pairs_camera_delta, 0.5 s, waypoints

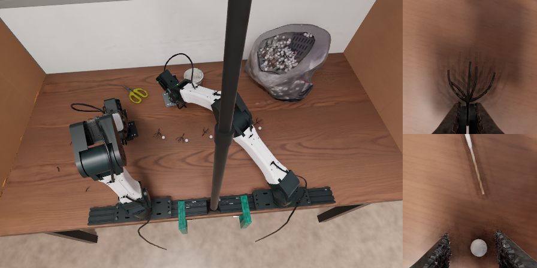R -129 -168 1086, -18 -7 98, 94 -30 15, 33. L -316 9 982, -13 19 97, 95 -26 18, 1. Camera 879, -2 -51 -86

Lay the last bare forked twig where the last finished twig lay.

R: position x=+3 y=+7 z=+14 rotation rx=+0.2 ry=+0.6 rz=+0.6 grip=-1 | L: position x=+8 y=+14 z=+11 rotation rx=-1.7 ry=+2.1 rz=-0.6 grip=-1
